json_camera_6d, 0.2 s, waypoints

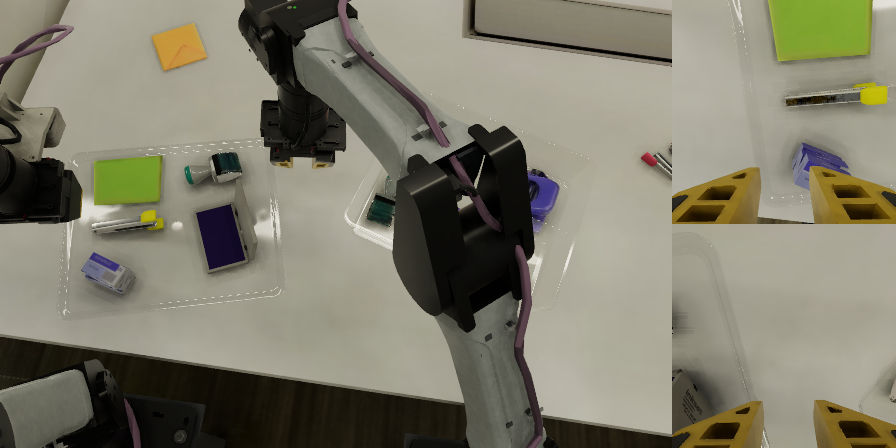R -45 -86 716, -7 39 92, 100 2 7, 25. L -334 -19 631, -3 22 97, 100 -4 4, 25. Camera 707, 5 -41 -91
{"right": {"position": [-0.045, -0.086, 0.716], "rotation": [-0.010, -0.919, 0.393, 0.998, 0.018, 0.068], "gripper": 0.025}, "left": {"position": [-0.334, -0.019, 0.631], "rotation": [-0.043, -0.974, 0.222, 0.999, -0.035, 0.038], "gripper": 0.025}}

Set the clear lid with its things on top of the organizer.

{"right": {"position": [-0.065, -0.082, 0.732], "rotation": [-0.096, -0.910, 0.404, 0.994, -0.065, 0.089], "gripper": 0.024}, "left": {"position": [-0.353, 0.001, 0.659], "rotation": [-0.027, -0.979, 0.202, 0.999, -0.019, 0.043], "gripper": 0.024}}
